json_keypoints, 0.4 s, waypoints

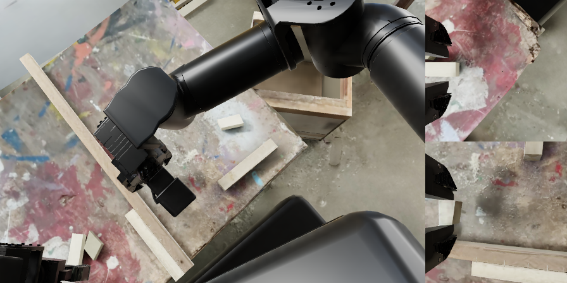R 365 12 56, 0 0 -100, -7 100 0, 36. L 318 264 48, -1 -1 -100, 71 70 -1, 35. Camera 171 3 877, 19 -16 -97, -64 -77 0
{"right": {"points": [365.0, 12.2, 176.3, 367.2, -16.0, 56.4, 363.2, 39.3, 56.1]}, "left": {"points": [319.4, 264.6, 167.5, 337.2, 283.2, 47.1, 298.3, 244.7, 47.9]}}

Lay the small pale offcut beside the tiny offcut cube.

{"right": {"points": [363.2, 13.7, 156.7, 364.2, -8.0, 36.5, 361.6, 36.5, 36.8]}, "left": {"points": [319.4, 264.6, 167.5, 337.4, 283.3, 47.1, 298.0, 244.4, 47.9]}}
